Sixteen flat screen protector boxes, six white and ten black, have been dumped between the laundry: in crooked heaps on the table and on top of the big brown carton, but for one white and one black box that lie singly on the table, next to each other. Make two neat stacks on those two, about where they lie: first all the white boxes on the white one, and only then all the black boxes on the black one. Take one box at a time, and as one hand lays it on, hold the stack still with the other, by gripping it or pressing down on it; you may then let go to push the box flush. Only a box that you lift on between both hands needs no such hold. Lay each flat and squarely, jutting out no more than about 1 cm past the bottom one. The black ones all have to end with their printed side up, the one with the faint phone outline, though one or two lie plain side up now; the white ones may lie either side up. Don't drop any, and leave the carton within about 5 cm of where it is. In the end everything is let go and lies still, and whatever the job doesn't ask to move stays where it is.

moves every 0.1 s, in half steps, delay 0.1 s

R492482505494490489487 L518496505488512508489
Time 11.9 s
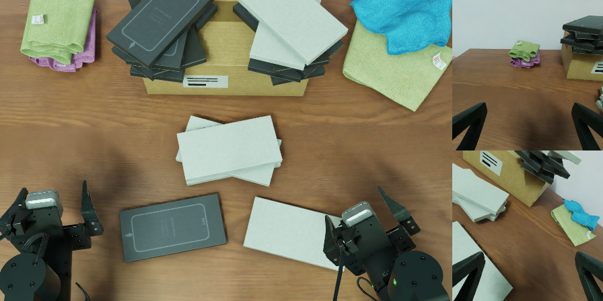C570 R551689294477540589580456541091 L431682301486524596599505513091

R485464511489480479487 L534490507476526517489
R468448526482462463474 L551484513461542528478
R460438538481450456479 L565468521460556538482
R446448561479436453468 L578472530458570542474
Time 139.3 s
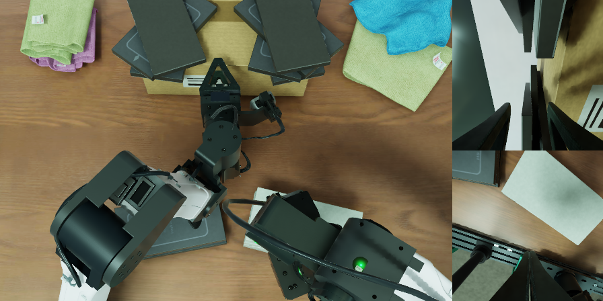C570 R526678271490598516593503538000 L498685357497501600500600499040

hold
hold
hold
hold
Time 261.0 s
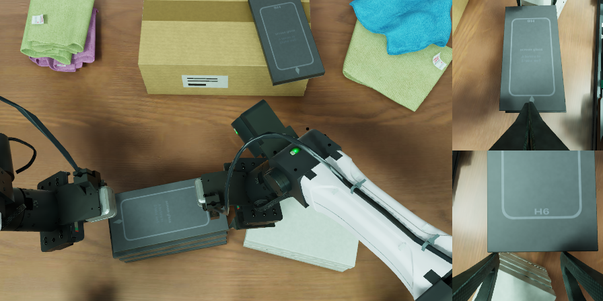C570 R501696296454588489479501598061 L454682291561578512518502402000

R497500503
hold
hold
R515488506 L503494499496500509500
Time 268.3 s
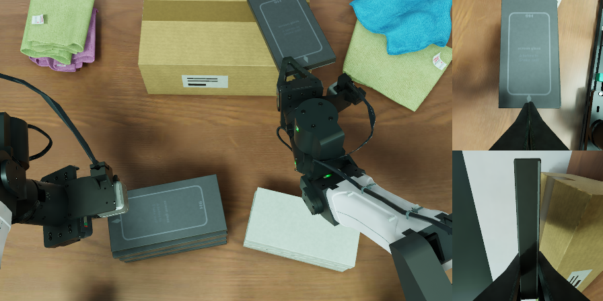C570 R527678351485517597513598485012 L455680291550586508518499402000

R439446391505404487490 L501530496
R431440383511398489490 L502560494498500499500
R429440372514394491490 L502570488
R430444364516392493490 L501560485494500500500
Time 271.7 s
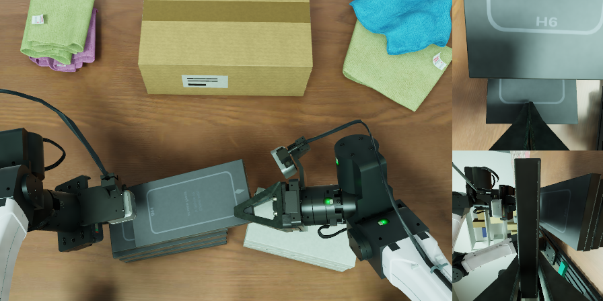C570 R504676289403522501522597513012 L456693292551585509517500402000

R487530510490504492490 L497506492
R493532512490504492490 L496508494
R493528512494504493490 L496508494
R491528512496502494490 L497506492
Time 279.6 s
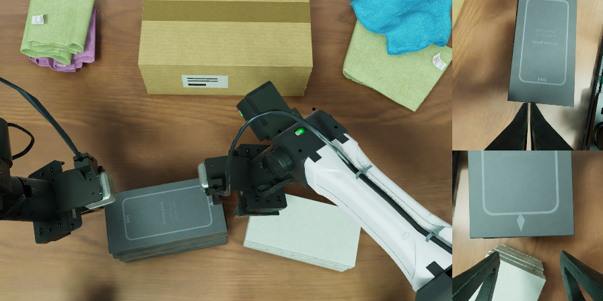C570 R504691299455589489483504598060 L450680294552585513526499404006

R585430557515510517500 L435492541513486499531
R606436569517516517521 L435492539513488499540
R615440568519516518521 L438494534513488499540
R606446554519512516519 L445494530513492499539
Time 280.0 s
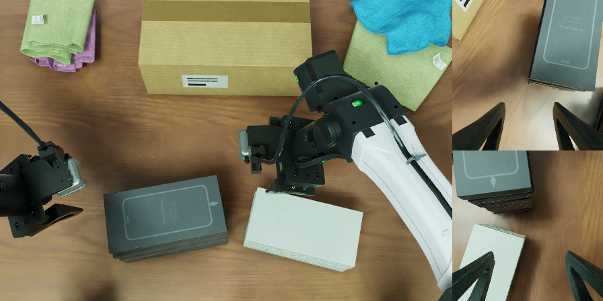C570 R519683310451587498494499600076 L439680299551583522538501408061

R594450541520510514510 L451494528513494501520
R553460518517502511505 L467494524510498502506
R523470502513496510500 L482494519508502501500
R503476493508494507500 L490494513507504503500
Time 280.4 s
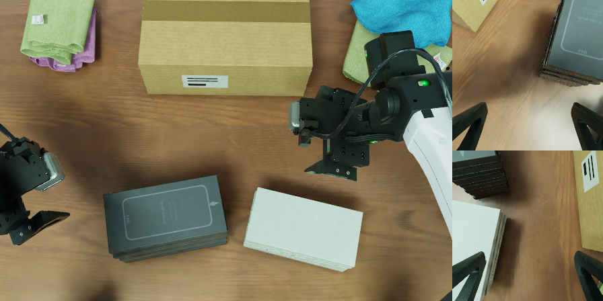C570 R533679317447585508503492600089 L433680301551582528544503410090

R503478493506496507500 L492496514506504502500
R503480493506498507500 L493496512506504502500
R505480493504498506500 L493496512506504502500
R502484494505498504500 L494496510504504501500
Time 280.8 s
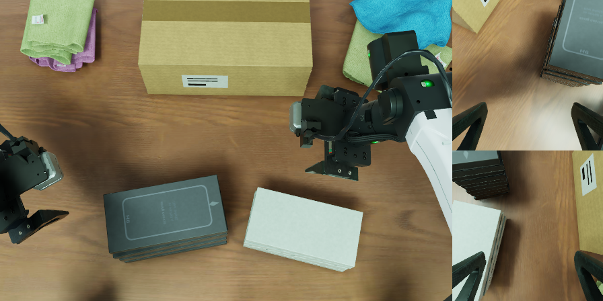C570 R533678317446584509502490600089 L433679302551581528544504410090

R501492496 L495498507
L497500503
hold
hold
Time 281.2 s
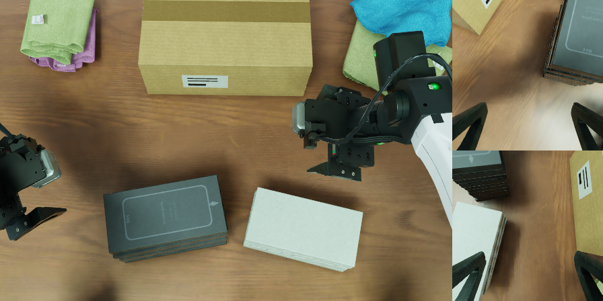C570 R533676316444583510501488599089 L432679303551581529542506410090

hold
hold
hold
hold
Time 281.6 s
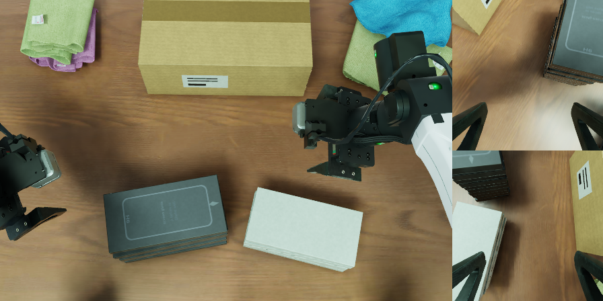C570 R533676316444583510501488599089 L432679303551581529542506409090

hold
hold
hold
hold
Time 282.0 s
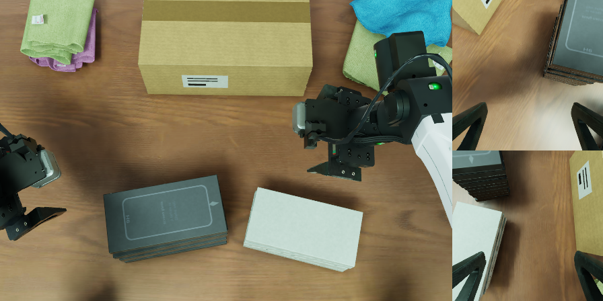C570 R533676316444583510501488599089 L432679303551581529542506409090

hold
hold
hold
hold
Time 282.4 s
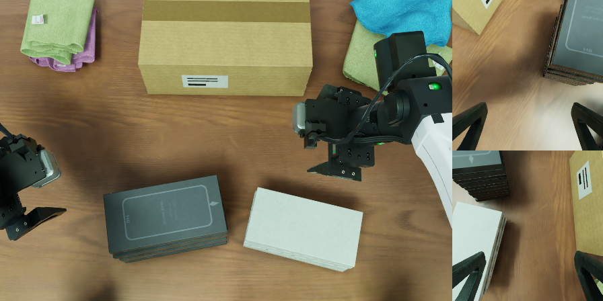C570 R533676316444583510501488599089 L432679303551581529542506409090

done
